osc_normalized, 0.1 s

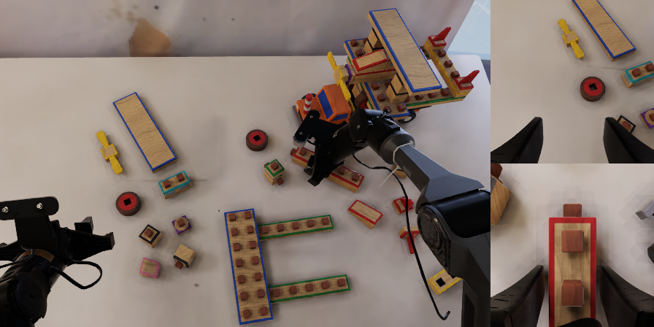R 464 -111 18, 18 30 -94, 86 -51 0, 43. L 250 331 196, 70 6 -72, 9 -100 0, 48. Camera 10 47 845, 48 0 -88, -1 -100 0

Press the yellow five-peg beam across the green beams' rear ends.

[-0.020, -0.031, 0.087, 0.000, 0.000, 0.000, 0.08, 0.136, -0.131, 0.031, -0.015, -0.048, -0.108, 0.07]
